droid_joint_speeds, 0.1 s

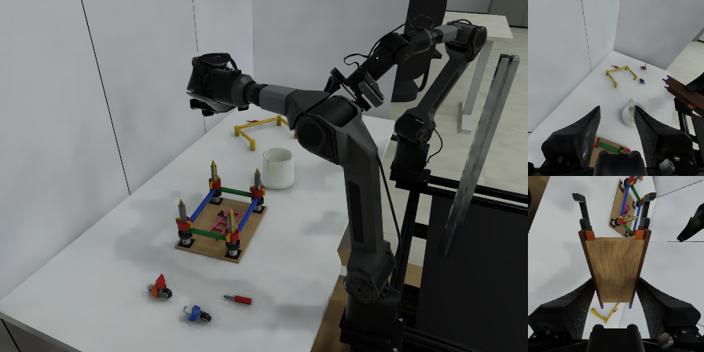R joints 54 56 -45 -20 42 -56, 205 -122 217, 59 40 -70, 63 31 71, 66. L joints -12 103 -98 -53 67 64, 403 66 265, 22 -79 -57, -91 -38 18, 55. Camera -31 842 643, 34 -77 -55, -91 -41 0

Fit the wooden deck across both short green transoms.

[-0.52, 0.08, 0.41, -0.25, -1.26, 0.24, 0.45, -0.03, -0.04, 0.23, -0.43, -0.05, -0.34, 0.44]
